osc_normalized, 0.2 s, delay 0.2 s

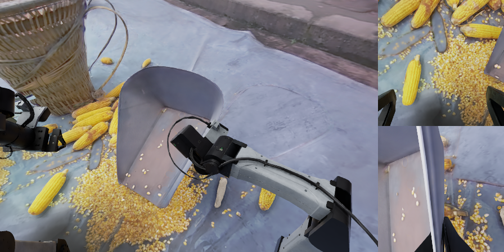R 305 -92 266, 79 -4 -61, -35 -85 -40, 3. L 277 399 305, 47 1 -88, 1 -100 -1, 98. Camera -119 -35 798, 70 -2 -72, -1 -100 2

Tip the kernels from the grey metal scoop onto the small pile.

[0.004, -0.004, 0.007, -0.014, -0.054, -0.053, 1.00, 0.000, 0.000, 0.000, 0.000, 0.000, 0.000, -1.00]
